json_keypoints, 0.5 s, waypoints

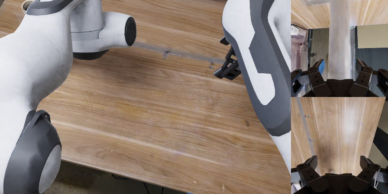R 551 -100 365, 0 35 -94, -100 1 0, 85. L 617 418 239, 15 90 -40, -99 16 -1, 65. Camera 115 -26 1042, 40 10 -91, 24 -97 0
{"right": {"points": [550.5, -141.4, 477.7, 603.1, -100.3, 365.0, 498.1, -99.3, 365.3]}, "left": {"points": [598.3, 309.8, 287.3, 574.7, 424.9, 238.4, 658.4, 411.2, 239.3]}}

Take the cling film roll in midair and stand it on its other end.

{"right": {"points": [550.3, -141.1, 477.7, 602.8, -100.1, 365.0, 498.1, -99.0, 365.3]}, "left": {"points": [592.5, 265.2, 307.2, 558.3, 381.7, 258.0, 662.0, 365.4, 259.3]}}
